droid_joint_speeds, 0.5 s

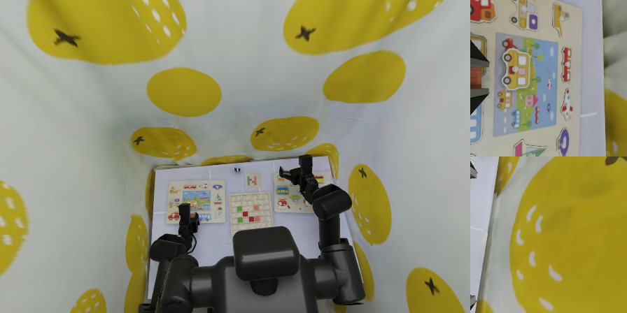R joints 0 -13 -6 -142 -34 83 -12, 456 -213 220, 80 15 -58, 17 -99 -3, 107. L joints 37 24 10 -141 42 60 22, 282 275 54, 59 -2 -80, -3 -100 0, 23. Camera 51 57 1249, 41 -1 -91, -7 -100 -2

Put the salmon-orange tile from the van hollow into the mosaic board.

[0.00, 0.00, 0.00, 0.00, 0.00, 0.00, 0.00, 0.00, -0.44, -0.59, -0.65, 0.07, 0.12, 0.48, 0.86, 0.83]
